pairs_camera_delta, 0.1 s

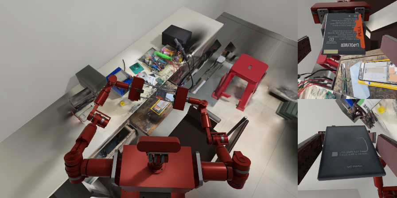R 101 -31 1277, -98 -21 6, -19 96 21, 65. L 32 -44 1268, 95 22 23, -27 94 22, 89. Camera 1185, 0 -54 -84

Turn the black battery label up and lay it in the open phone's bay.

R: position x=+0 y=+0 z=+0 rotation rx=+0.1 ry=+0.1 rz=+0.0 grip=-41 | L: position x=+19 y=+4 z=+3 rotation rx=-0.2 ry=+0.1 rz=-0.1 grip=-2
